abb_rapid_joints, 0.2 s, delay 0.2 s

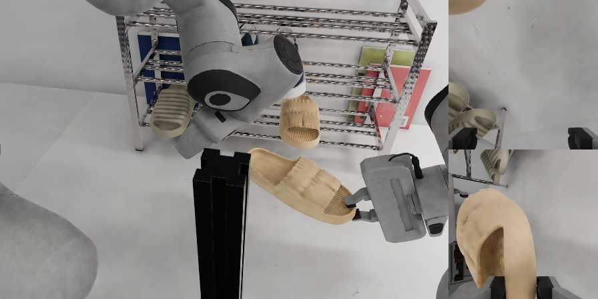R joints -1 2 0 -162 79 114 -27, 304 -157 148, -2 90 -44, 1 -44 -90, 24. L joints -18 -4 -14 -146 45 125 95, 394 152 212, 23 56 -80, -91 41 3, 77. Camera -225 4 704, 76 12 -64, 16 -99 0
T_ROB_R: MoveAbsJ [-1.5,2.3,-0.2,-161.5,79.1,114.2,-27.1], vmax, fine, tool0;
T_ROB_R: g_MoveTo 24.1;
T_ROB_L: MoveAbsJ [-18.4,-3.5,-14.4,-146.0,45.2,124.8,94.7], vmax, fine, tool0;
T_ROB_L: g_MoveTo 77.5;

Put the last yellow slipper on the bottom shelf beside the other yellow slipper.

T_ROB_R: MoveAbsJ [-2.6,-1.5,-1.9,-168.0,100.1,118.2,-31.5], vmax, fine, tool0;
T_ROB_R: g_MoveTo 0.0;
T_ROB_L: MoveAbsJ [-14.5,-13.2,-10.1,-153.7,47.9,129.7,100.8], vmax, fine, tool0;
T_ROB_L: g_MoveTo 78.0;
